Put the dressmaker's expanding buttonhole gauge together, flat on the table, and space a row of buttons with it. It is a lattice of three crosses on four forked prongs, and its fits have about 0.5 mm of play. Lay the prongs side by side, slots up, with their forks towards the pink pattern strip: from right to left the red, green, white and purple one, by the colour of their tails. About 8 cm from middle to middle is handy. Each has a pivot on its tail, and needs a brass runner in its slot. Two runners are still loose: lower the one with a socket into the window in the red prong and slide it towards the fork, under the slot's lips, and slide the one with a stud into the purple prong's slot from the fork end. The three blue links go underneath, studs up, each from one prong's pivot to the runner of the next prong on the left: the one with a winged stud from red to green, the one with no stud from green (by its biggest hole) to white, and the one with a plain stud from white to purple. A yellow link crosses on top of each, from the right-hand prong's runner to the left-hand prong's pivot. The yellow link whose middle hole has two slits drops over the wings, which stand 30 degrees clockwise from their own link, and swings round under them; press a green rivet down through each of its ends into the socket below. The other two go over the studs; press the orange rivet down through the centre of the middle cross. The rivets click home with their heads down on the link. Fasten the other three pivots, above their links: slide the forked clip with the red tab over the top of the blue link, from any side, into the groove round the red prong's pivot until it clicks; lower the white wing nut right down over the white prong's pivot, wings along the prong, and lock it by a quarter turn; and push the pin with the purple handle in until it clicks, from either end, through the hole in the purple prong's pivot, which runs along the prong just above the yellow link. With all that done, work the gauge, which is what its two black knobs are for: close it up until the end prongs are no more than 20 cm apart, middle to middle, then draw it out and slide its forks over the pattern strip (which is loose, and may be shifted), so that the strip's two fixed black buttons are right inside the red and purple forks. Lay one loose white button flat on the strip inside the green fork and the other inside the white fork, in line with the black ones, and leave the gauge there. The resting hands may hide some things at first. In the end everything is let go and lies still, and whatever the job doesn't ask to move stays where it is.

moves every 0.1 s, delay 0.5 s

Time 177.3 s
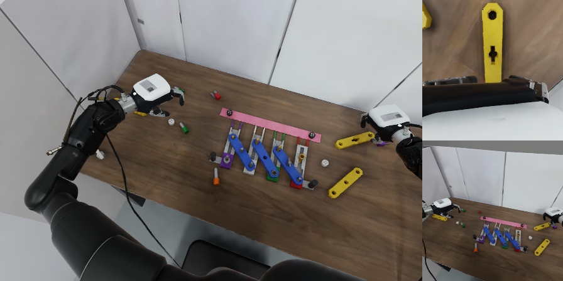C564 R637682351497600500473500596046e633609266 L471662360539592501578466552044e411634282

hold
hold
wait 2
R500508499
R500514499
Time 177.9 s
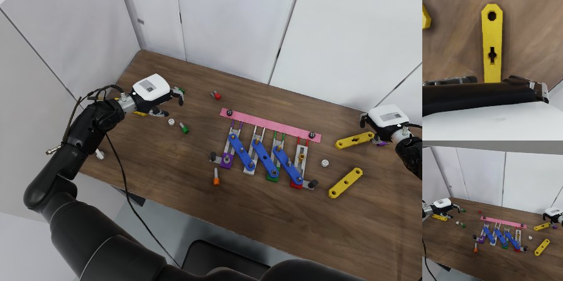C564 R637683351497600500472500596046e633609266 L471663360539592501579466552044e411633282

R499517498
R499511499500500501500
R500508499
R502507500
R501506500
R500506500
R500507500
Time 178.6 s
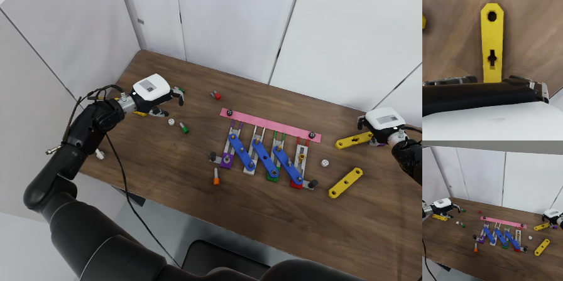C564 R637687351497600500472499596046e632612267 L471662360539592501579466552044e411633282

R500506500
R500506500
R500504500
R500502500
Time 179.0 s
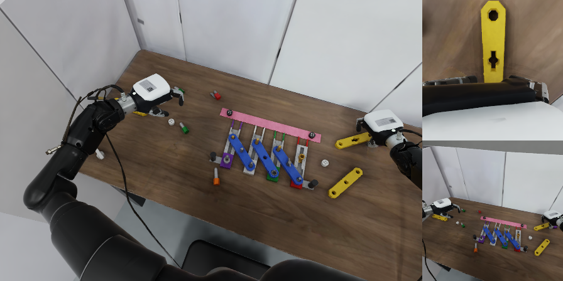C564 R637689350497600500472499596046e631615267 L471662360539592501579466552044e411633282

hold
R500500501500500500465
R499500501500500500465
R499500500500501500484
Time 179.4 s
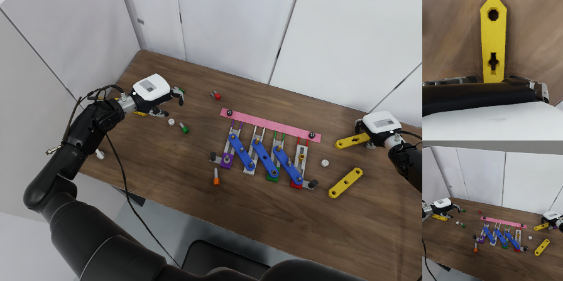C564 R637691350497600500472499596046e630616267 L471662360539592501579466552044e411633282

R500500500500501500491
R500500500500500500491
R501500500500500500491
hold
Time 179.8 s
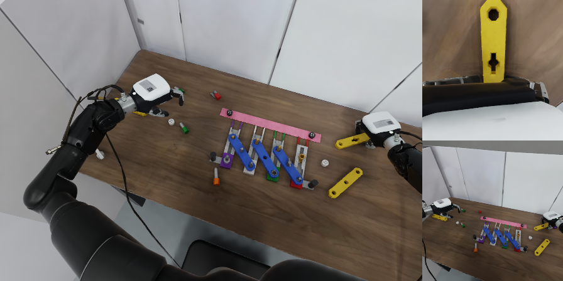C564 R637692351497600500472499596031e630617267 L471662360539592501579466552044e411633282

hold
hold
hold
R496487497500498500490
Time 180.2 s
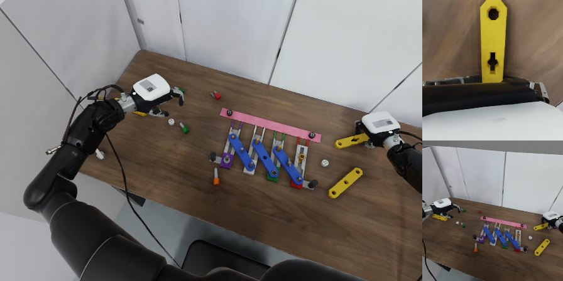C564 R637692351497600500472499596029e630616267 L471662360539592501579466552044e411633282

R492474495499496500490
R469475488500483500490
R448478485502472499490
R434484480501467501490
R430487477499466501490
R432484479500467501490
R434482481500467501490e493487508
R433482480500467501490e489488512
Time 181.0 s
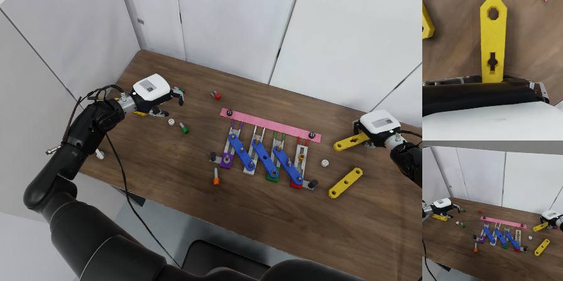C564 R632687348498600499464500593029e633611265 L471662360539592501579466552044e411633282

R431482481500468502490
R432482482501467502490
R433484482501467501490
R448492486501475500490
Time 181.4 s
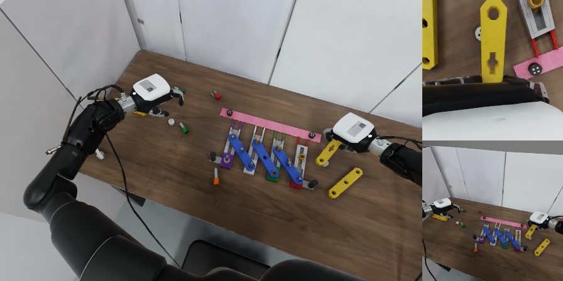C564 R607683340498600498427500568029e634604266 L471662360539592501579466552044e411633282

R462499491501482500490e471492521
R482504496500491500490e478493515
R497506501500497499490
R501504503
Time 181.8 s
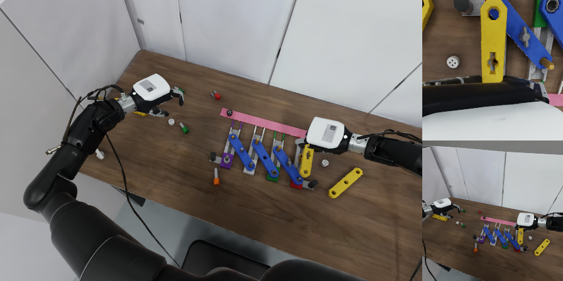C564 R578677331499600497403499524029e627600273 L471662360539592501579466552044e411633282

R501504503
R500502501e492495505
Re492494505
hold
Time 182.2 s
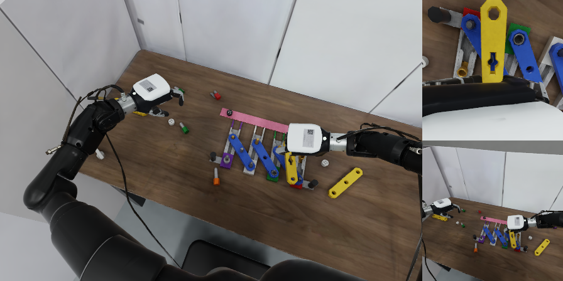C564 R565677327498600496400498502029e619598280 L471662360539592501579466552044e411633282

R499497502
R498497502
R499498502
R499499501
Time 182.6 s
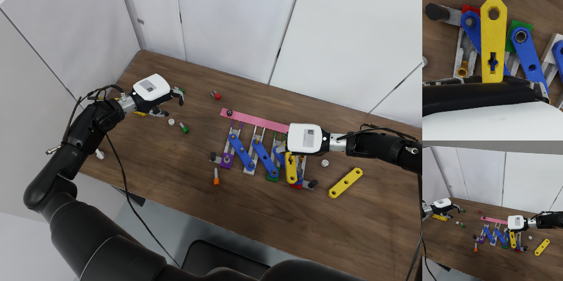C564 R566679328498600496400498503029e617599281 L471662360539592501579466552044e411633282

hold
hold
hold
hold
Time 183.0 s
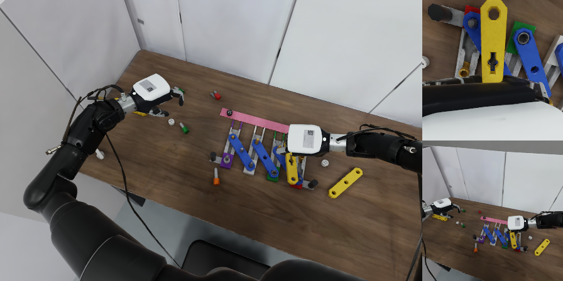C564 R566679328499600496400499502029e616598282 L471662360539592501579466552044e411633282

R501501500
R501503501
R502505500
R502506499e494498503
R502504498e494497503
R502505497
hold
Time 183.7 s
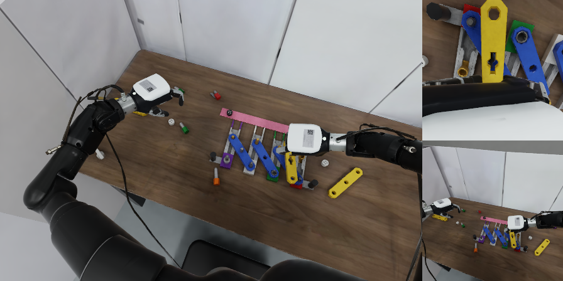C564 R566678328499600497400499502029e616598282 L471662360539592501579466552044e411633282

hold
hold
hold
R499501498
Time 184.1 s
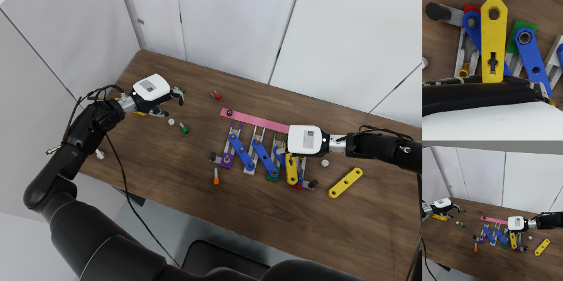C564 R567680328499600497400499503029e615598283 L471662360539592501579466552044e411633282

R498503497
R500504499
R502505500500500499490
R502505500
R501505499
R501505499
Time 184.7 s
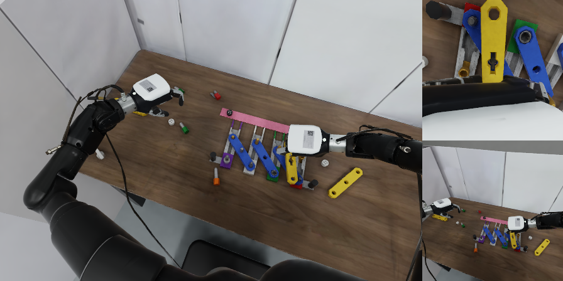C564 R566680328499600497400499503029e614598283 L471662360539592501579466552044e411633282

R501504499
R501503499
R501503499
R501503499
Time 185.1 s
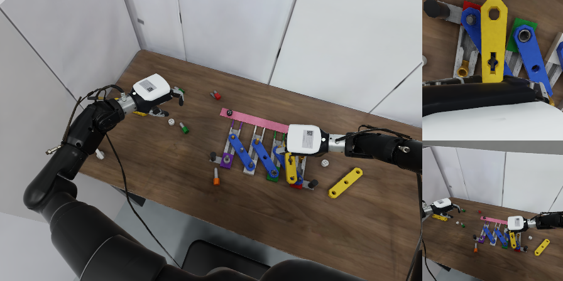C564 R566680329499600498400499502029e614598283 L471662360539592501579466552044e411633282

R501503499
R500502499
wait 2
R500502499500499500490
R500502498499497500490
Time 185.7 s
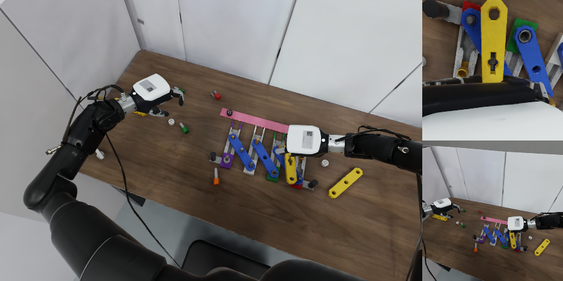C564 R566681329499600498400499503029e614599283 L471662360539592501579466552044e411633282

R500503499499501500490
R501504500500505500490
R501506499500503500490
R501506499
R501506500499498500490
R501504499
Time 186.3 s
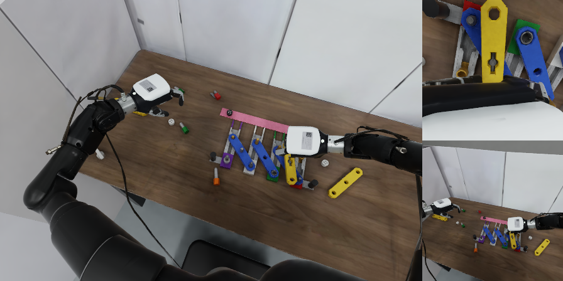C564 R566682328499600498400499501029e614599283 L471662360539592501579466552044e411633282

hold
hold
hold
R501501499
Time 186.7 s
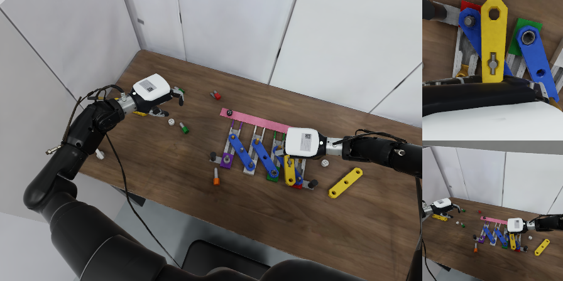C564 R566685328500600498400500504029e614601283 L471662360539592501579466552044e411633282

R501502499
R501502500500508500490
R502501500500515500490
R503498498500518500490
R504494497500517500490
R504494497499516500490
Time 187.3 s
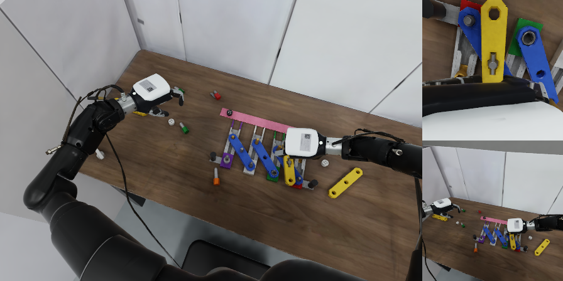C564 R566685329499600498400499503029e614602283 L471662360539592501579466552044e411633282

R503496496499515501490
R503497496499517501490
R504498496499518501490
R503497496500519501490
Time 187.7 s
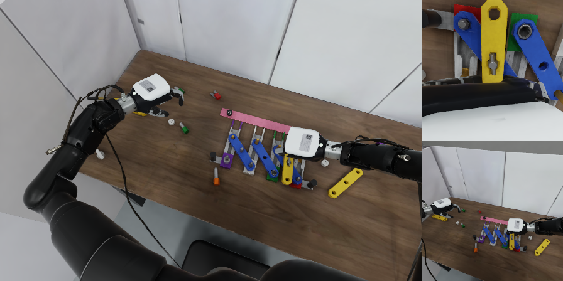C564 R567685329499600498402499521029e617600281 L471662360539592501579466552044e411633282

R503497496500519501490e513510490
R503497496500519501490e529535473
R504497496500519501490
R503498495499522504490
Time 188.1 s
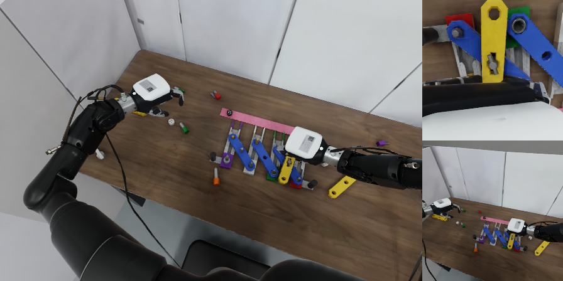C564 R569685328499600498409500542029e621600278 L471662360539592501579466552044e411633282

R504499494499524505490
R506499494499528505490
R507499493499530505490
R507502493498524506490
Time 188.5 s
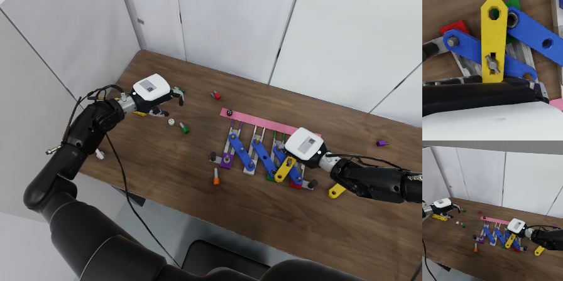C564 R570684328501600499421502561029e626607272 L471662360539592501579466552044e411633282

R506505494498515506490e478554468
R503505496498506504490e488527482
R501503497498502502490
R500501498
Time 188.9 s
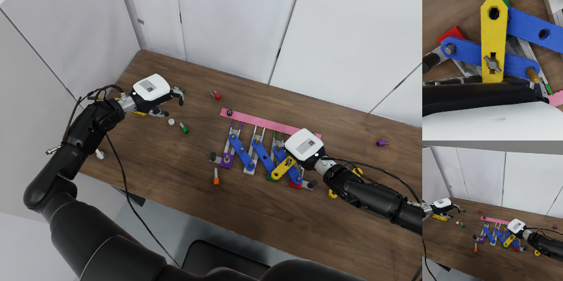C564 R570684327503600500435502576029e630633258 L471662360539592501579466552044e411633282

R500501498
hold
hold
hold
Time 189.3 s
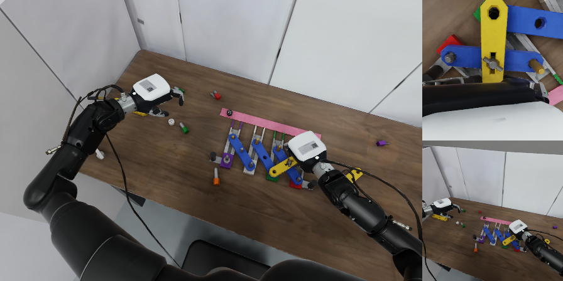C564 R571685326498600500448499585029e623651249 L471662360539592501579466552044e411633282

hold
R501501499500500500528
R501500500500500500528
R500500500500500500516
R500499501501500500506
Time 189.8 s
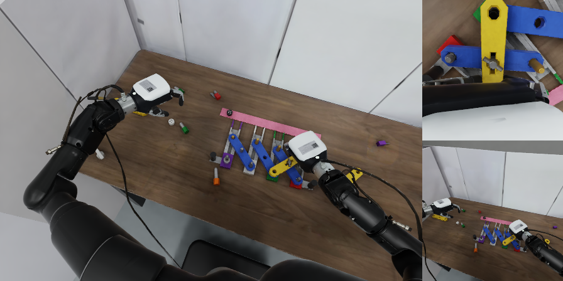C564 R571685326497600499448499586029e623651248 L471662360539592501579466552044e411633282

hold
hold
hold
hold
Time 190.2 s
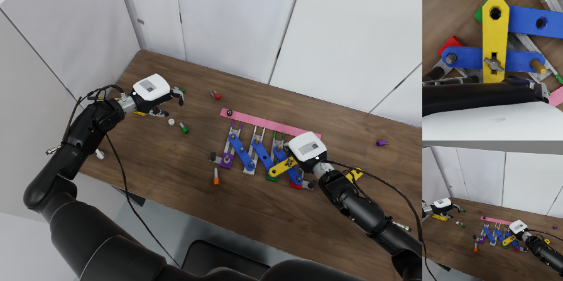C564 R571685326497600499449500586042e623652248 L471662360539592501579466552044e411633282

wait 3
R499495500 L497501499505498506500
R499491499500499500500 L495502498510497512500
R502479498500499501500 L493509496515495518500
R507470498e500502497 L491518494518494522500e490498482
R530471493503503504500e510507474 L493526491518495522500e494506481
R549479486505506508500 L494534488517496523500
R562489477504508508496 L494536490517494522495
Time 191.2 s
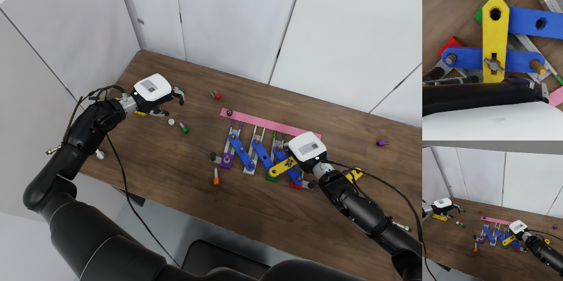C564 R571685326497600499448499586043e623652248 L471662361534594506580468550044e410633282

R566489477504508507500e528495442 L498538489516494521495
R565484478504507507500e523492444 L497534489516494521495
R566485478504508507500 L495530490516494522500
R568484479505509506500 L497521491512495517500
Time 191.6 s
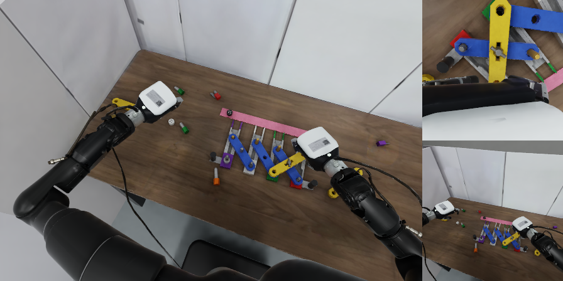C564 R576675324493600502449495586043e625651243 L466668361502594535584480550044e408634276

R567485478504509506500 L498516492508495512500e520529481
R567486477504508506500 L499511495504497505500e517524482
R566487477505508506500 L500512496
R556493481503507504500 L500512497
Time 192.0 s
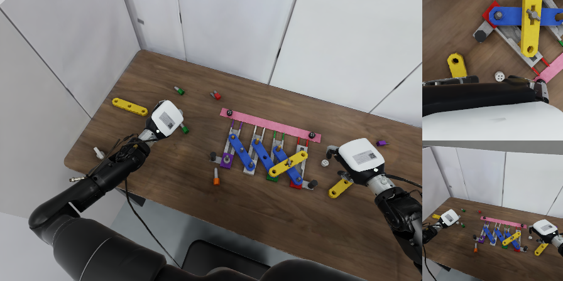C564 R599669315482598509457484589043e635649222 L462678360469574560585493552040e412644270

R544500484502506503500 L500508499
R523502491501503502500 L500506499e507509493
R509503496 L500504499e506508493
L500503498
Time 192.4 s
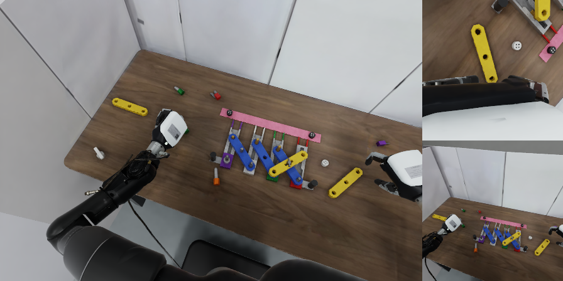C564 R621662307474595519467473590043e642640205 L462682358457561566583498556040e417653264

L499503498
L499503498
L500502498
L500502499
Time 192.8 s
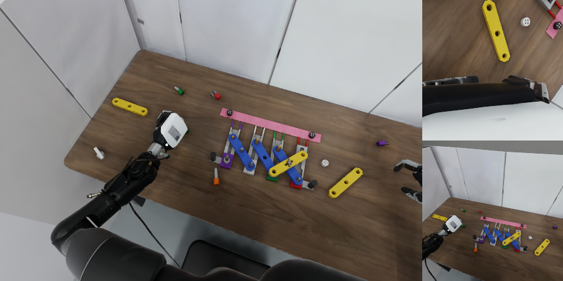C564 R636661301472593524474469591043e643636197 L462684358457562566583498556040e419655263

hold
hold
hold
hold
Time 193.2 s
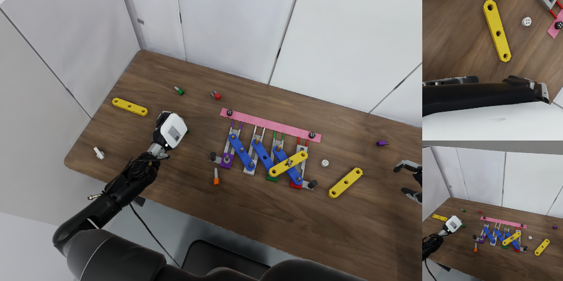C564 R636661301472593523474469591043e643636197 L462684358457562565582498557040e419656262

L515500500
L530501499
L530501499
L531499500
L527501500e522515500
L521501499e518513498
L519503499
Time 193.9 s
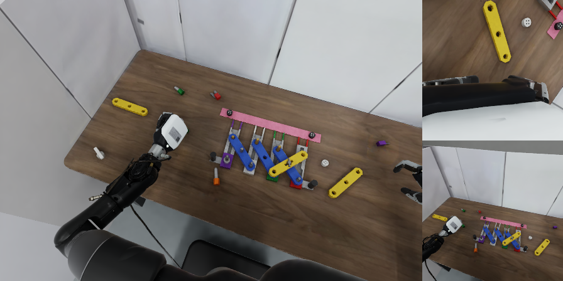C564 R635661301471593523474469591043e643636197 L463686357455562565582500557040e421657262

L516504500
L514504501
L512505500
L505506500
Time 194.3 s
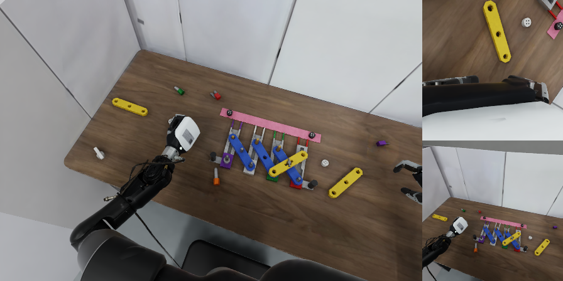C564 R635661301471593523474469591043e643636197 L473687356456562565582500557040e427662263

L501507500
L500507499
L500506500
L501507500
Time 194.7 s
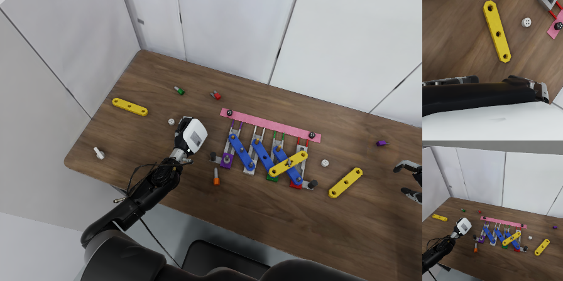C564 R635661301471593523474469591043e643636197 L479688356457562565583499556039e432665262

L500505501e507505495
L501504500e507505495
L501504499
L501504499
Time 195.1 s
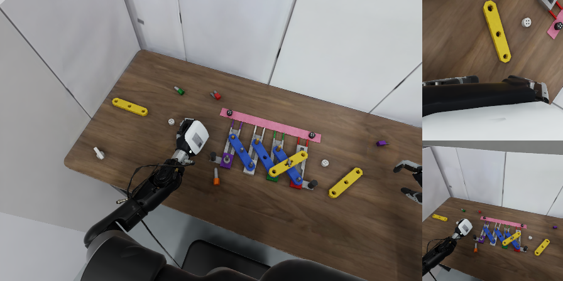C564 R635661301471593523474469591043e643636197 L479691356456562565583499556039e434666262

hold
L500500500500501500471
L500500500500501500471
L499499500500500500492
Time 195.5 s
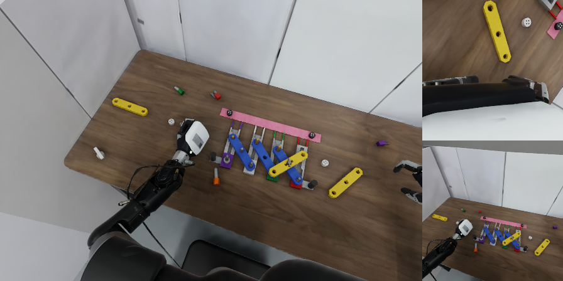C564 R635661301471593523474469591043e643636197 L480692356457562566583498556039e435667261

L499499501500500500494
L500500501500500500494
L500500500500500500494
hold
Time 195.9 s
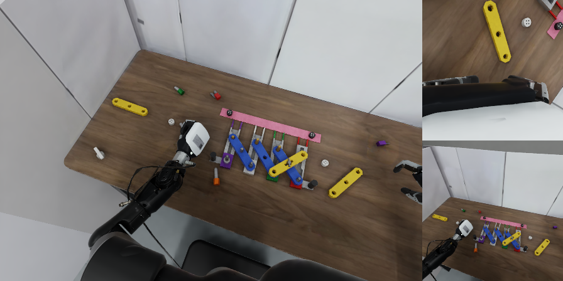C564 R635661301471593523474469591043e643636197 L480693356457562565583498556018e436667260

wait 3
L500482501
L501464502
L515447500497501496490
L528439497493502492490
L550444494489504487490
L561453493486505484490
L569467492483504483490
L572475492482504482490e545494549
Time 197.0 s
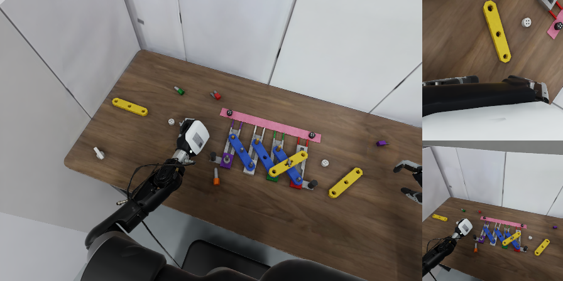C564 R635661301471593523474469591043e643636197 L480688354456565562582501557019e435666262

L574482492481504482490e546492545
L572485492481504483490
L573489490479504483490
L574491488478504482490
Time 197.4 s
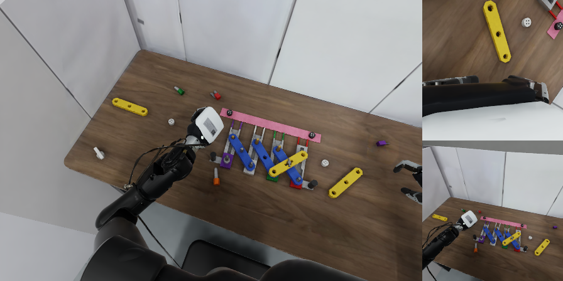C564 R635661301471593523474469591043e643636197 L493675350467581548583501555019e439665273

L574492489477504483490e547488523
L573493488477504483490e543485522
L571493489477503485490
L571494488476503485490
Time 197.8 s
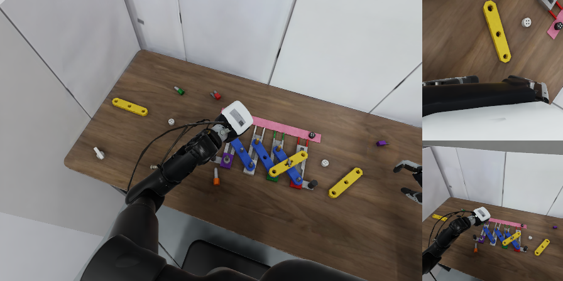C564 R635661301471593523474469591043e643636197 L521670343490598518586500550019e458663288

L573494486475504485490e545483511
L573494486475504485490e544481510
L554500491482502490490
L539505493488501493490
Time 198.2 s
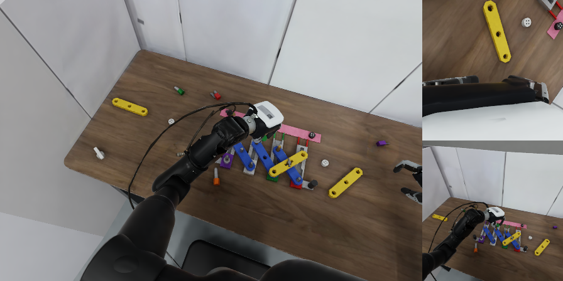C564 R635661301471593523474469591043e643636197 L547669337510598484588498547019e476659295

L519507496494501496490
L507508499497500499490e499498502
L502505499e495499503
L501505499
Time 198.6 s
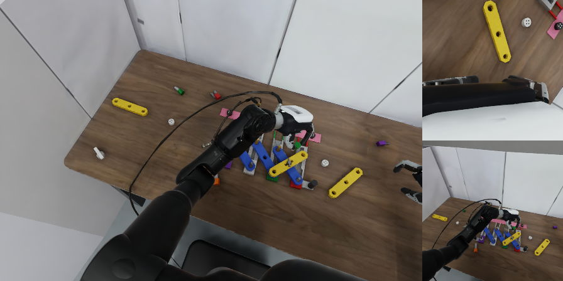C564 R635661301471593523474469591043e643636197 L570669332524586455590497543019e490655298

L501502501
hold
hold
hold
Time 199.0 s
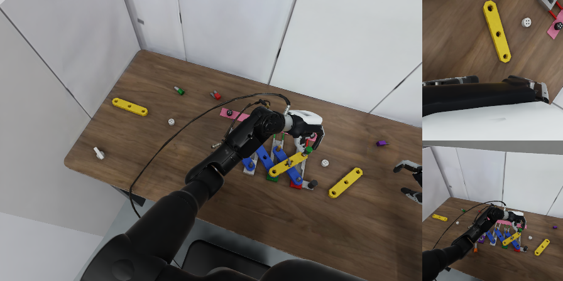C564 R635661301471593523474469591043e643636197 L579672329529578445590497543019e497653297

hold
hold
hold
L500502500500501499490
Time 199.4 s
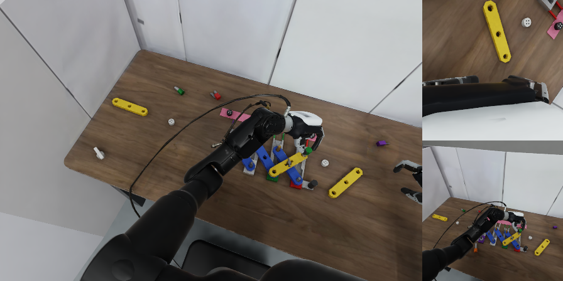C564 R635661301471593523474469591043e643636197 L579673329528579445590498543019e496653298

L499503501
L498504502501500499490
L498504502
L499503502
L499502501
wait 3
